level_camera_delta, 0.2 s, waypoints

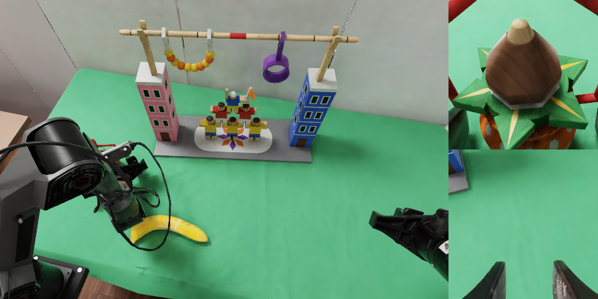R 301 466 144, 18 78 60, 95 1 -31, 30. L -303 701 362, -46 48 75, 86 1 52, 81. Camera 724, 0 86 51, 100 0 0

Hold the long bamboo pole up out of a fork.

R500500500500500500501 L512488479499499500500
